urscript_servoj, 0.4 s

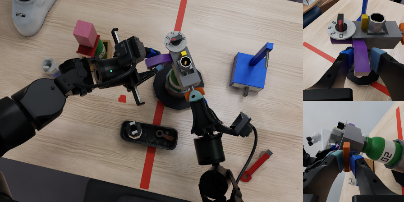R joints -11 15 -25 81 68 31 20, 284 -54 169, 86 50 0, 17 -29 -94, 8. L joints -38 -39 61 79 -36 -25 -5, 341 38 183, 46 -78 -42, -86 -51 0, 18. Camera 128 11 821, 19 4 -98, 19 -98 0
servoj([-0.1973, 0.2699, -0.4451, 1.4061, 1.1892, 0.5368, 0.3418]) # right
rq_move(233) # right
servoj([-0.6619, -0.6753, 1.0594, 1.3736, -0.6234, -0.4363, -0.0899]) # left
rq_move(205) # left

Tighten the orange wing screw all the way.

servoj([-0.2992, 0.0414, -0.1637, 1.4830, 1.5675, 0.4890, -0.1894]) # right
rq_move(255) # right
servoj([-0.6628, -0.6729, 1.0637, 1.3812, -0.6308, -0.4302, -0.0816]) # left
rq_move(255) # left
